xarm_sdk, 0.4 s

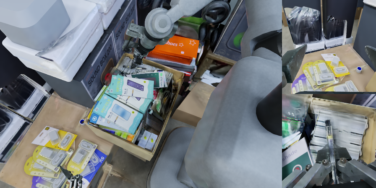R 435 -200 246, 33 12 -94, 33 -94 0, 9. L 420 334 368, 93 -25 -26, -26 -97 0, 88. Camera 173 213 955, 20 -39 -90, -89 -46 0
right.set_servo_cartesian([435.2, -199.9, 245.9, 180.0, -20.6, 19.5])
right.set_gripper_position(87)
left.set_servo_cartesian([420.1, 333.9, 368.5, 179.7, -75.2, -14.8])
left.set_gripper_position(850)

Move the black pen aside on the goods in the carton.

right.set_servo_cartesian([434.6, -201.0, 240.2, 180.1, -20.1, 20.3])
right.set_gripper_position(0)
